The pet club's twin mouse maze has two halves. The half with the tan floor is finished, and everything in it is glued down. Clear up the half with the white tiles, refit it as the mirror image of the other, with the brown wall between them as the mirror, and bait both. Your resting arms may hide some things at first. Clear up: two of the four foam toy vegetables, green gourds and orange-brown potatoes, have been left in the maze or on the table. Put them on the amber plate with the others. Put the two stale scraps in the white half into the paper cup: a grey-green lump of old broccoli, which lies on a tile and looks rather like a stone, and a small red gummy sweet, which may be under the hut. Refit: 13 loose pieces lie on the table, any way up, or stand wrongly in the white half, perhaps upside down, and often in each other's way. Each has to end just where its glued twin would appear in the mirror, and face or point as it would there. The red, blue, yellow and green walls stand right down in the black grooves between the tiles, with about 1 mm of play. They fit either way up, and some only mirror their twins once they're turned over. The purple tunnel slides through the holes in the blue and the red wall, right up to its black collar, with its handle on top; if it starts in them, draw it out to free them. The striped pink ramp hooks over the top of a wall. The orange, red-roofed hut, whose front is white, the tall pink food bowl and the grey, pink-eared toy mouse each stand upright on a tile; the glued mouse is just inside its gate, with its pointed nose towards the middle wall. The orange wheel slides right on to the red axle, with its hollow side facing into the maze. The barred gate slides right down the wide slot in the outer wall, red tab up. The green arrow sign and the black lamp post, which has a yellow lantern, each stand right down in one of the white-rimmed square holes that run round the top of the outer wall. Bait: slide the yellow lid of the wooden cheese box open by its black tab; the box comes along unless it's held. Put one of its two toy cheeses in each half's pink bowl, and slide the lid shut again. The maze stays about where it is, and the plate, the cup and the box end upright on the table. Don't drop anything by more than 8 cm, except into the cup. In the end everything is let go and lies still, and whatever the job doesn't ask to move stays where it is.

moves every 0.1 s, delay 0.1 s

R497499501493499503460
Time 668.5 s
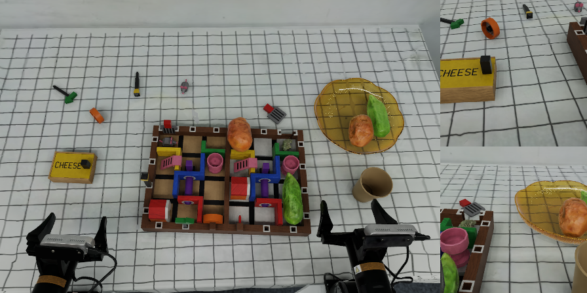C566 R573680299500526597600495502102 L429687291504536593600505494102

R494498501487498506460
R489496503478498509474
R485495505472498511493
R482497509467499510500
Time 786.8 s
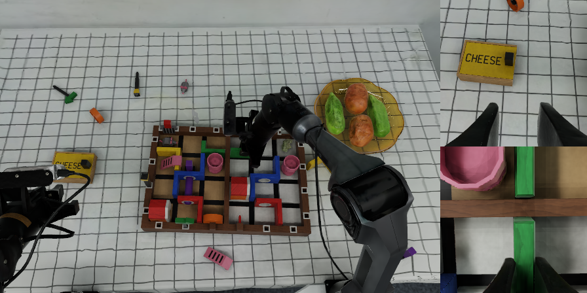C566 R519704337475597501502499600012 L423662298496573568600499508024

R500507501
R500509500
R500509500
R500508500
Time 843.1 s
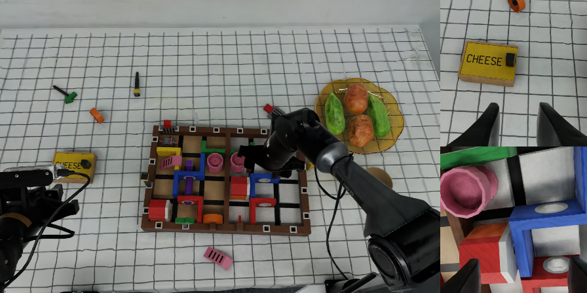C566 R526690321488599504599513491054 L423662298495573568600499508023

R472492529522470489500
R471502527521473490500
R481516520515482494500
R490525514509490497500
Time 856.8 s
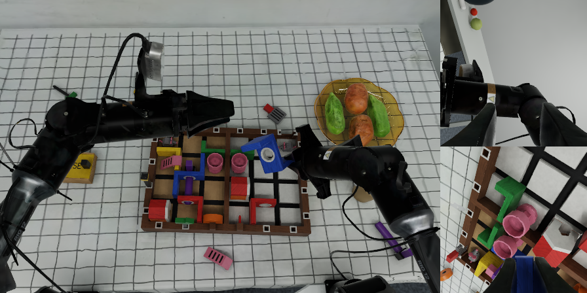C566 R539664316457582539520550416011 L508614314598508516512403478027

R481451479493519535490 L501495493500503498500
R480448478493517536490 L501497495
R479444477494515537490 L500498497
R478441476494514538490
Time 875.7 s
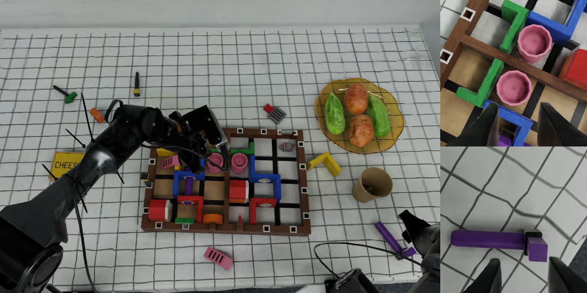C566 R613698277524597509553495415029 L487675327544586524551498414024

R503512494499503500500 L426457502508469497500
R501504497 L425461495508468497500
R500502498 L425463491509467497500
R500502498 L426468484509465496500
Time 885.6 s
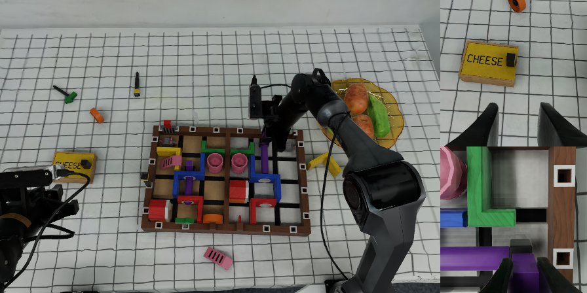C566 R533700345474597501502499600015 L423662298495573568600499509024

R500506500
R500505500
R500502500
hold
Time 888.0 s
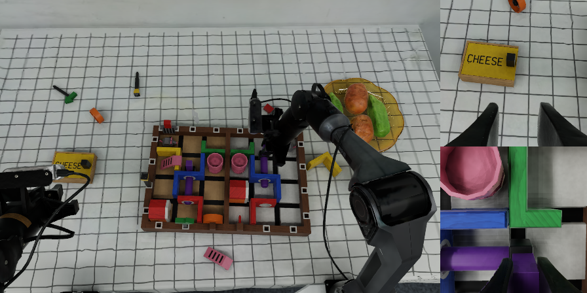C566 R533702337474597501502499600015 L423662298495573568600499509024

R500500490
R500500490
R500500490
R500500489
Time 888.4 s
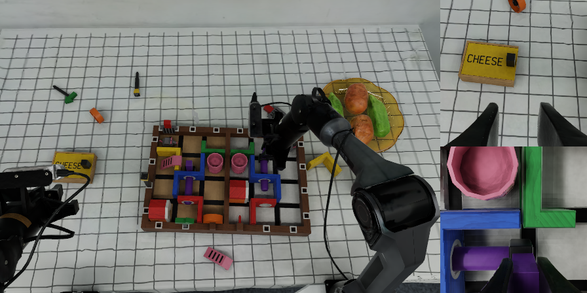C566 R533702335474596502502499600015 L423662298495573568600499509024

R500500490
R500500489
R500500489
R501500489
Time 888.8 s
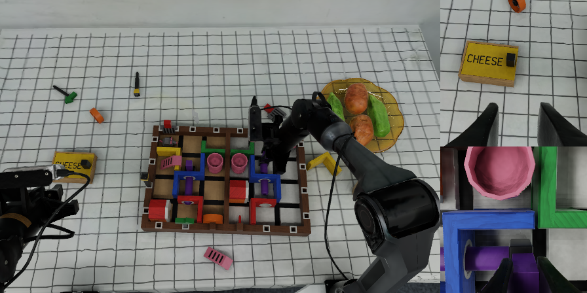C566 R533702332474597502502498600015 L423662298495573568600499509024

R500500489
R500500489
R500500490
R500500489
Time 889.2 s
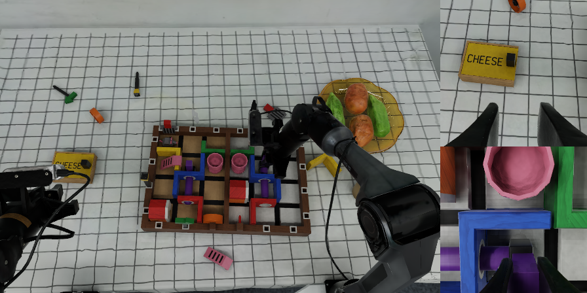C566 R532702329474597502501498600015 L423662298495573568600499509024

R500500489
R501500489
R501500489
R500500489
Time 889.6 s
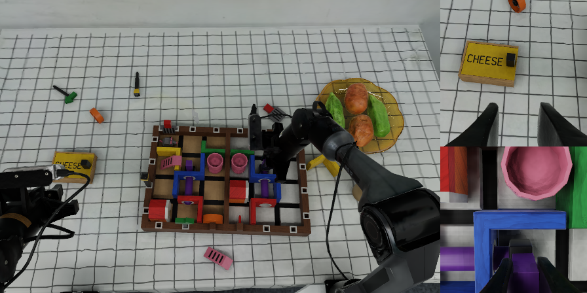C566 R532702327474596503501497600015 L423662298495573568600499509024

R500501489
R500501490
R500502491497501499490
R500502492497501499490
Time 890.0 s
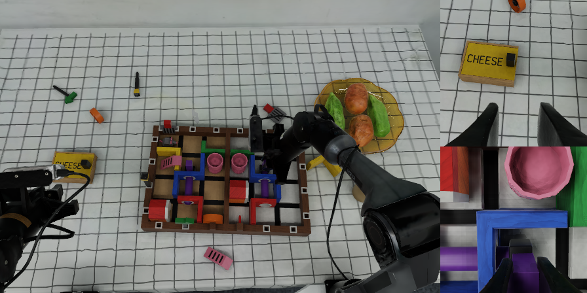C566 R532701327474596505502496600015 L423662298495573568600499509024

R500502492497501499490
R500502492497501499490
R500502492497501499490
R500502492497501499490
R500502492
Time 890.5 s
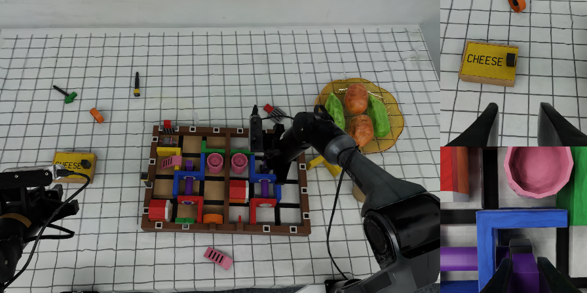C566 R533701327474596505503496600015 L423662298495573568600499509024

R499502493
R499502494
hold
hold
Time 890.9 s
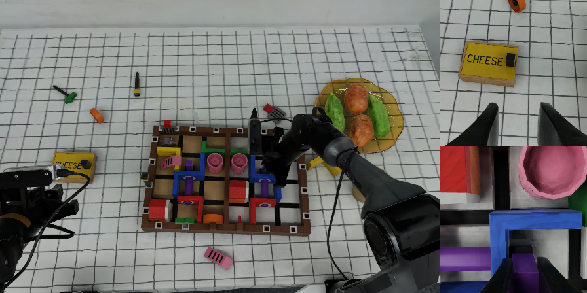C566 R532702325475597503503498600015 L423662298495573568600499509024

hold
R501500501500499500514
R501500501500499500513
R501500501500500500511
R501498506
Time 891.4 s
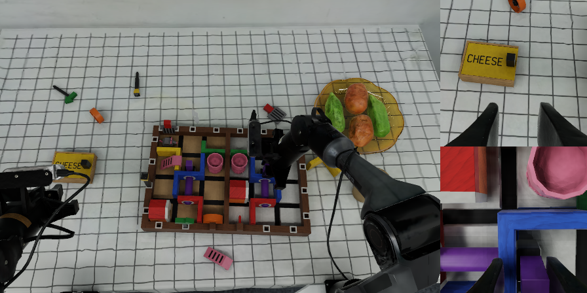C566 R532702323475597501502500600026 L423662298495573568600499509024

R501498506
R500498505
R499499505
R499499504
R500499504
R500498504
R500498504
R500498503
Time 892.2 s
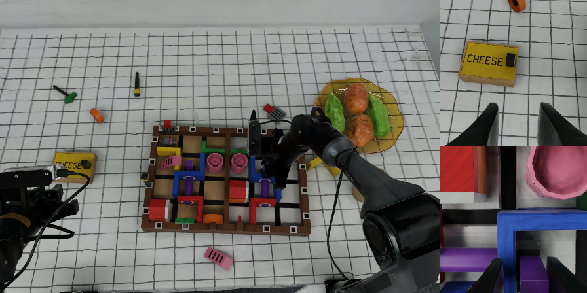C566 R532702324475597501502499600026 L423662298495573568600499509024

hold
hold
hold
R504488500
R507476499
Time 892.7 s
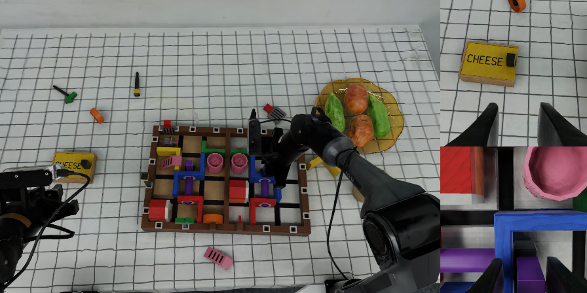C566 R532702324475597502503499600026 L423662298495573568600499509024

R513468502499504499500
R519465503498509498500
R535479508496520494500
R549494512495529492500
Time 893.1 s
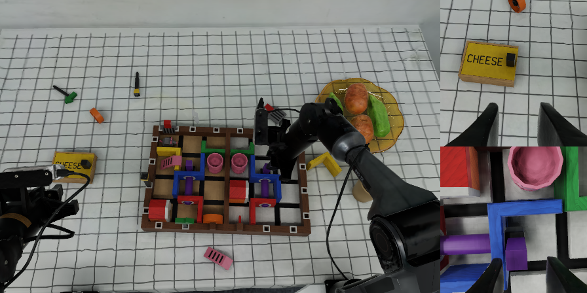C566 R539692327476597503517502599026 L423662298495573568600499509024

R559504513494536490500
R562508513494538490500
R562510509493538490500
R562511506493538490500
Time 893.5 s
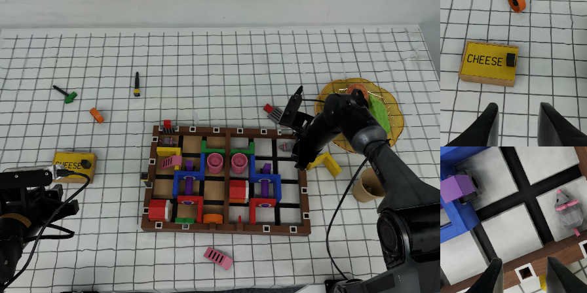C566 R558694332488599504556504582026 L423662298495573568600499509024

R562511502494538490500
R562511500494538490500
R546518498496528492500
R531525498497518494500
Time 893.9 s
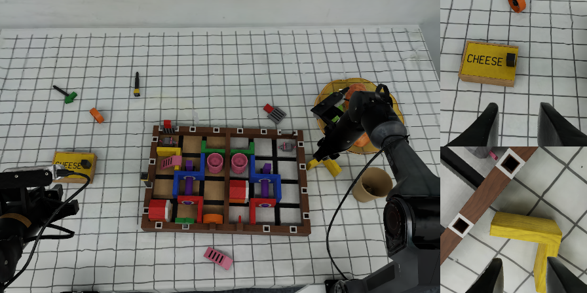C566 R575698333498600501584501555026 L423662298495573568600499509024

R515520498499508496500
R507514498499502498500
R504506498
R503503498
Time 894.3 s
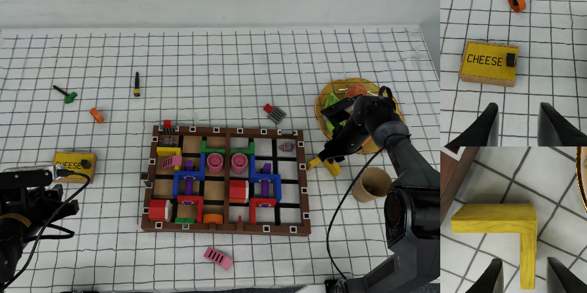C566 R577702333499600500586501551026 L423662298495573568600499509024

R503503498
R503503498
R502503498
R502502498
R501501499
hold
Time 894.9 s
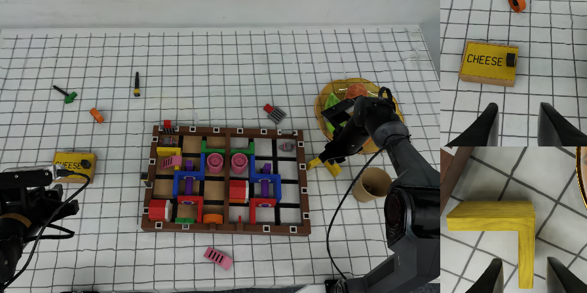C566 R577703333500600500586500552026 L423662298495573568600499509024

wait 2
R501512501501501499500
R501523502
R501531502
R499532502
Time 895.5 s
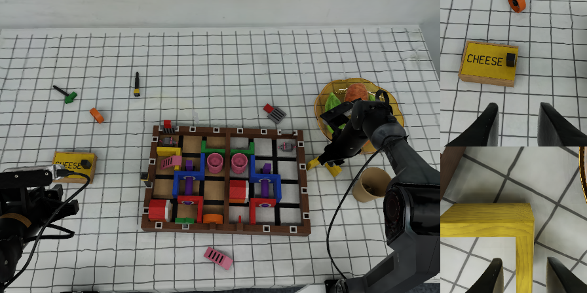C566 R578709333501600500586499551026 L423662298495573568600499509024

R499520502
R499509502
R498502502
R498500501
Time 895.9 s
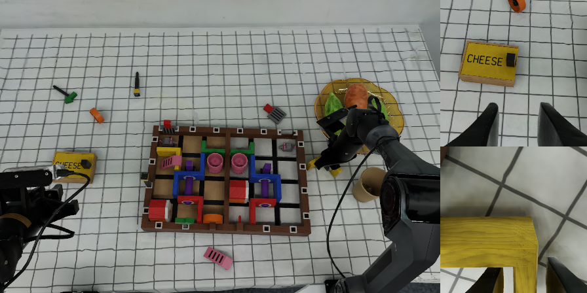C566 R578714333501600500586499551026 L423662298495573568600499509024

R498500500500500500473
R499500500500500500473
R499500500500500500487
R499500500500500500489
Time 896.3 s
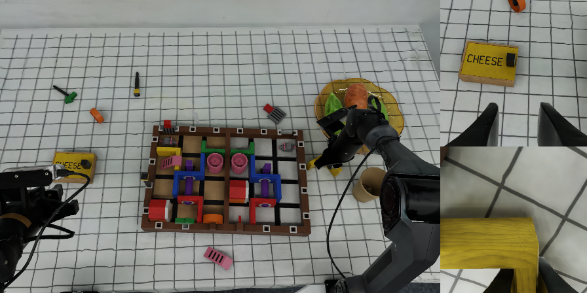C566 R578714333501600500586499551011 L423662298495573568600499509024

R499500500500500500489
R500500500500500500489
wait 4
R500487501
R500473502502500500490
R500451505506500499490
R501432507509499499490
R494424507510493499490
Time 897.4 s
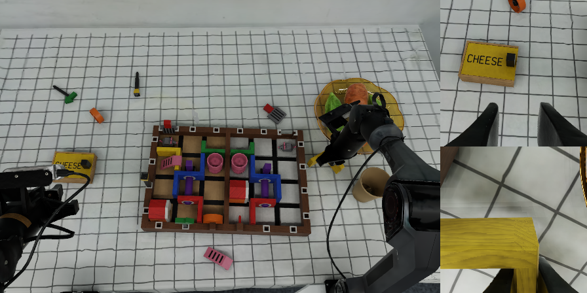C566 R578703335502600505586496551012 L423662298495573568600499509024

R486425504509486499490
R474447502505475498490
R466468502502467497490
R461488503499462497490
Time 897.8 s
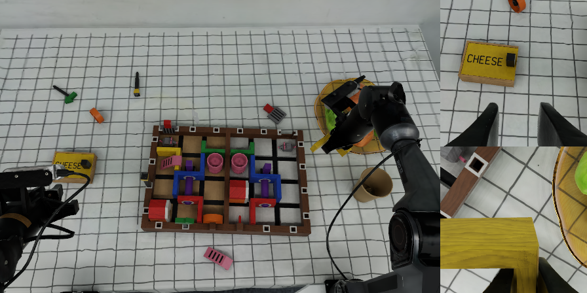C566 R570686336501599512570491571012 L423662298495573568600499509024

R460498505498461497490
R460506504496460497490
R460512503495461497490
R460514501495461498490
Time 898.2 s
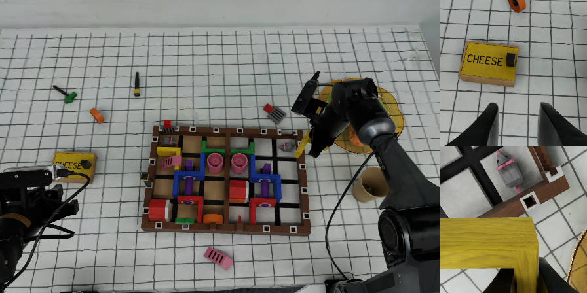C566 R558688337500600510539491592012 L423662298495573568600499509024

R460515500495462498490
R471519499495472499490
R482523499495482499490
R491516500496491500490
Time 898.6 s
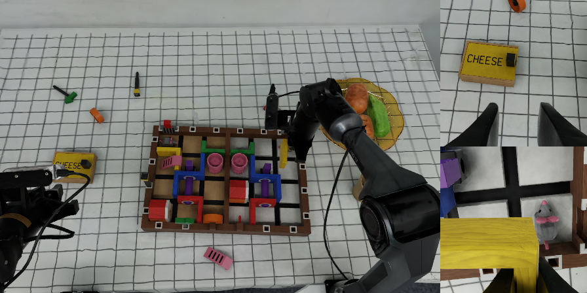C566 R548695336501600502506497600012 L423662298495573568600499509024

R496507501498496500490
R498501501
R498498501
R498497502
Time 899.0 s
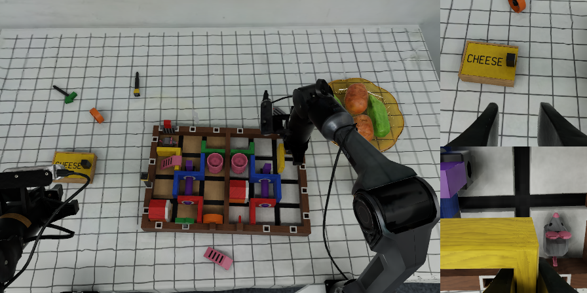C566 R548698336501600500503500600012 L423662298495573568600499509024

R498497502
R498497502
R498498501
R499498501
hold
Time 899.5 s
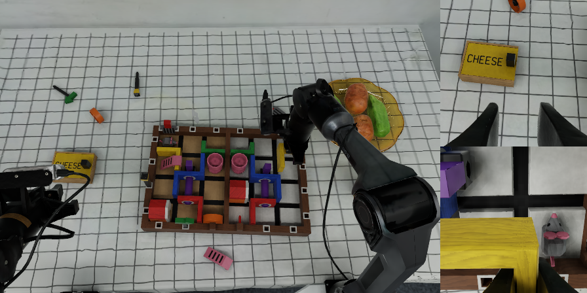C566 R548698336501600501502499600012 L423662298495573568600499509024

hold
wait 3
R498500501
R496501503
R497507503
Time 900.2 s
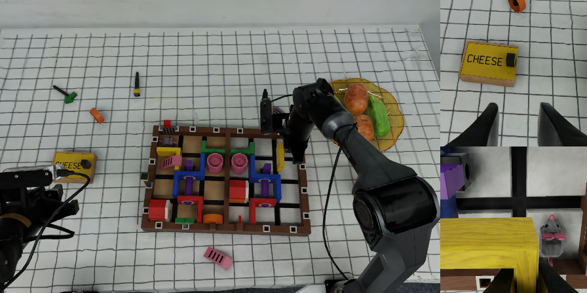C566 R547697337500600501502499600012 L423662298495573568600499509024

R498514501
R499519500
R500523499
R502524498
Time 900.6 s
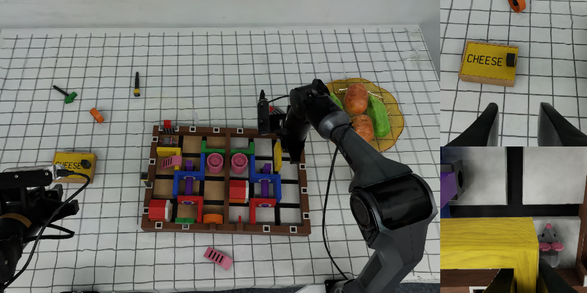C566 R546702338500600501501499600012 L423662298495573568600499509024

R502523497
R502516497
R502510497
R502506498
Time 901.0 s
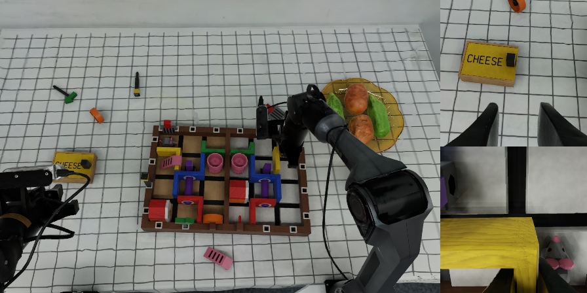C566 R546705337500600502501498600012 L423662298495573568600499509024

R502505498
R502504498
R502502498
R501501499
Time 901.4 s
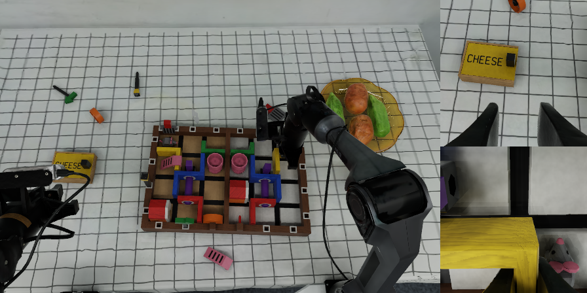C566 R546707337500600501501499600012 L423662298495573568600499509024

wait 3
R501500500
R502500500500501501490
R502503500
R501505500
R500507500
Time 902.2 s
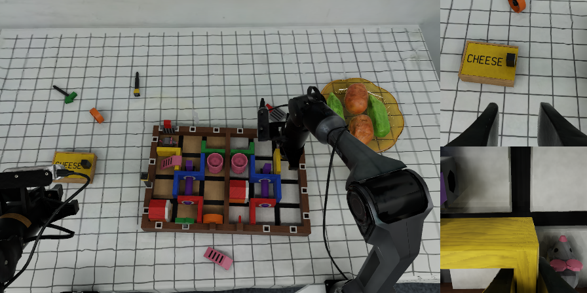C566 R547707337500600501503499600012 L423662298495573568600499509024

R499508500
R499509500
R499508501
R499505501
